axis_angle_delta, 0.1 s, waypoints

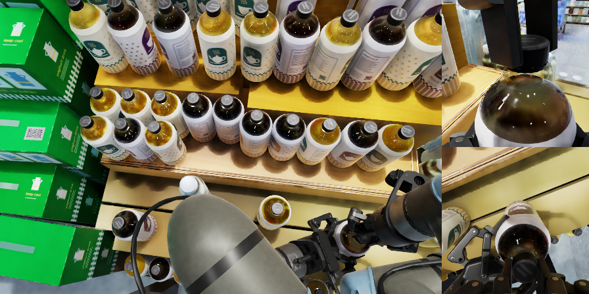R 326 -307 270, -15 5 -99, -36 -93 0, 30. L 328 -315 179, 40 -85 -35, -91 -42 0, 81. Camera 272 -45 966, 31 11 -95, 14 -99 -7

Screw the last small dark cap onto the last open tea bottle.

right position: -0.1 -0.2 -0.1; rotation: 0.00 -0.01 -1.00 8.8; gripper: 0.0
left position: 0.0 -0.1 0.2; rotation: -0.39 -0.89 -0.26 0.2; gripper: 4.1
